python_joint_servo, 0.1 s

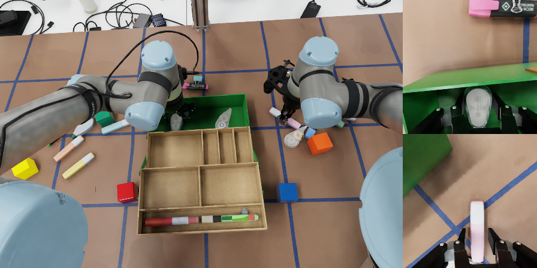R joints 87 -63 107 -135 -90 -54, 584 -273 19, 1 0 -100, 78 -63 1, 39. L joints -104 -122 -96 -51 90 -11, 586 90 26, 0 1 -100, -5 -100 -1, 48. Camera 183 -30 793, 41 4 -91, -1 -100 -5
right.servo_j([1.510, -1.108, 1.868, -2.351, -1.570, -0.948])
right.gripper.move(0.039)
left.servo_j([-1.822, -2.137, -1.677, -0.890, 1.579, -0.197])
left.gripper.move(0.048)

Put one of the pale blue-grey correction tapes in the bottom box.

right.servo_j([1.510, -1.106, 1.868, -2.353, -1.570, -0.956])
right.gripper.move(0.000)
left.servo_j([-1.822, -2.143, -1.680, -0.882, 1.579, -0.197])
left.gripper.move(0.063)
